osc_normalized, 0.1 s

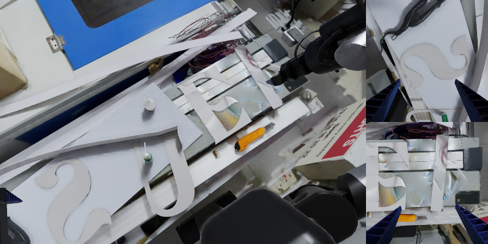R 341 -437 187, 37 -1 -93, 0 -100 1, 102. L 363 425 206, 4 13 -99, 97 -26 0, 102. Camera 214 23 784, 25 -16 -95, -53 -85 0

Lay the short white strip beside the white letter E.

done
